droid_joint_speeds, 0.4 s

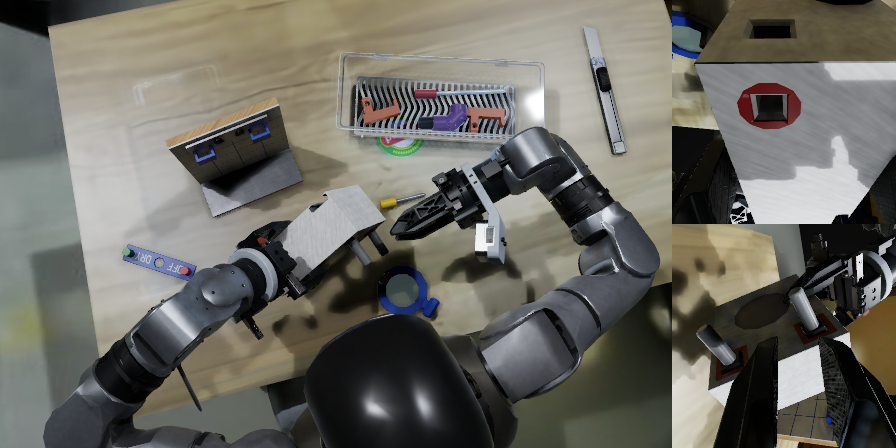R joints -12 -61 5 1 23 -77 65, 172 -107 159, -1 96 -27, 25 26 93, 20. L joints -73 65 -46 -37 93 -60 9, 213 5 128, 12 -68 -72, 98 18 0, 60. Camera 100 19 931, 15 -8 -99, -46 -89 0

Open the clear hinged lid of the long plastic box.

[0.62, 0.26, -0.33, -0.05, -0.14, 0.11, -0.21, 0.74, 0.00, 0.00, 0.00, 0.00, 0.00, 0.00, 0.00, 0.77]
